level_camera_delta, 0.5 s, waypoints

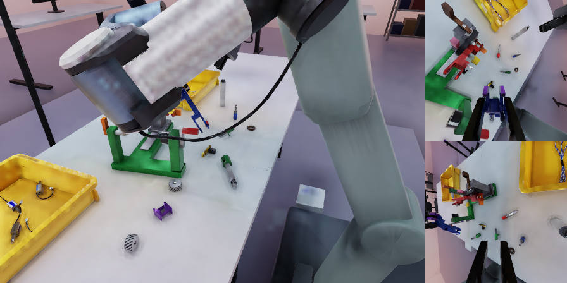R 19 331 1019, -44 79 -42, 31 58 75, 17. L -95 315 754, 24 82 51, 84 -44 31, 28. Camera 538, 0 54 84, 100 1 0

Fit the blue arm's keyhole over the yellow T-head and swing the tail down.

R500500500500500500499 L500549575509550542472
